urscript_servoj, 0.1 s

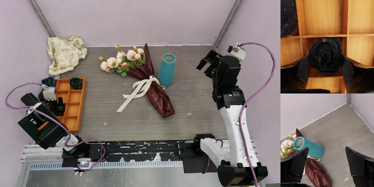R joints 0 51 62 -27 14 24, 309 -325 342, 93 -22 -28, -31 -90 -32, 86. L joints 47 82 36 -16 27 40, 233 479 35, 62 0 -78, 1 -100 1, 60. Camera -184 -7 953, 49 0 -87, -1 -100 -1
servoj([0.0061, 0.8901, 1.0796, -0.4740, 0.2451, 0.4172]) # right
rq_move(0) # right
servoj([0.8231, 1.4378, 0.6317, -0.2766, 0.4723, 0.7041]) # left
rq_move(76) # left

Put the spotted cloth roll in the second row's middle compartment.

servoj([0.8255, 1.4410, 0.6355, -0.2788, 0.4736, 0.7062]) # left
rq_move(32) # left
